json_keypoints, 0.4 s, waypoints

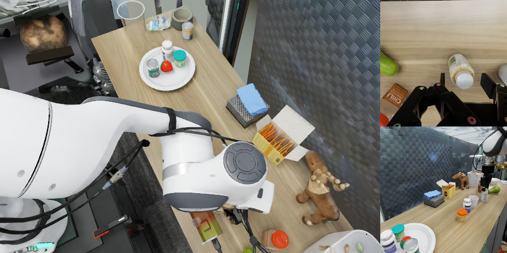R 509 -201 92, 0 0 -100, 0 100 0, 61. Camera 376 -274 813, 19 40 -90, 90 -44 0
{"arm": {"points": [508.9, -201.2, 211.7, 509.1, -242.2, 91.8, 508.9, -160.8, 91.6]}}

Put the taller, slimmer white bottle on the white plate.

{"arm": {"points": [508.6, -200.0, 212.2, 508.9, -220.9, 92.2, 508.7, -179.7, 92.1]}}
